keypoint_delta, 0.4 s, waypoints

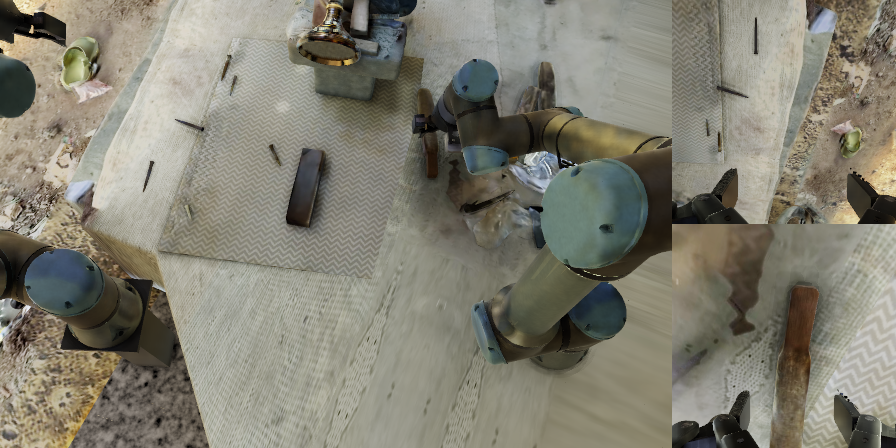R 249 1022 728, -4 95 32, -100 -1 -7, 70. L -517 710 699, 2 88 47, -100 0 4, 87. Camera 1115, 1 90 43, 100 -1 0

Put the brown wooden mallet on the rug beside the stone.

R495551517508500497498500504 L500500500495500500504500500
